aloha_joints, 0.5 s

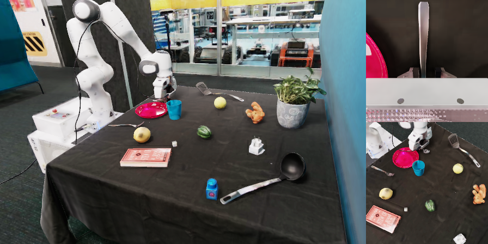R joints 10 -10 21 -159 7 151 71, 330 193 17, 0 0 -100, 0 100 0, 26. Camera 1011 -907 527, -42 78 -46, 90 44 -7
[0.173, -0.176, 0.372, -2.782, 0.125, 2.644, 1.233, 0.33]

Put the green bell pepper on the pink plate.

[0.180, -0.327, 0.334, -2.739, 0.157, 2.450, 1.186, 0.33]
